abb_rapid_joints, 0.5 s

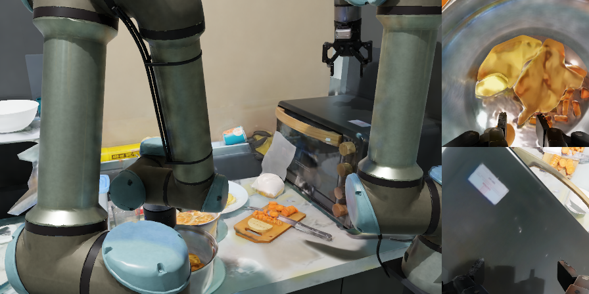R joints 65 -88 91 -102 -98 20, 536 -438 442, 9 -18 -98, 71 70 -6, 82. L joints 53 -74 148 -164 -90 -144, 341 211 42, 0 0 -100, -95 -30 0, 35. Camera -465 371 645, 88 -34 -34, -36 -93 0
T_ROB_R: MoveAbsJ [65.4,-88.5,90.6,-101.9,-97.7,20.4], vmax, fine, tool0;
T_ROB_R: g_MoveTo 82.4;
T_ROB_L: MoveAbsJ [52.9,-73.9,147.5,-164.2,-89.8,-143.8], vmax, fine, tool0;
T_ROB_L: g_MoveTo 35.4;

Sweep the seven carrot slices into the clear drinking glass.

T_ROB_L: MoveAbsJ [51.2,-93.9,141.6,-138.2,-89.7,-142.2], vmax, fine, tool0;
T_ROB_L: g_MoveTo 35.8;
